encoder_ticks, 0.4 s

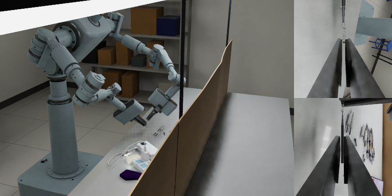R joints 14 66 -13 -110 11 47 4, 385 -43 78, 46 58 -68, 77 13 63, 4. L joints -27 100 10 -41 -114 93 33, 385 50 74, -61 -6 -79, -78 -13 61, 4. Camera 1001 -1676 867, -32 88 -34, 94 34 0
2203,2798,1901,799,2171,2586,2095,4,1739,3184,2163,1586,747,3109,2420,4

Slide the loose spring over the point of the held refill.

2203,2801,1902,798,2171,2586,2095,0,1742,3185,2161,1591,746,3106,2426,1
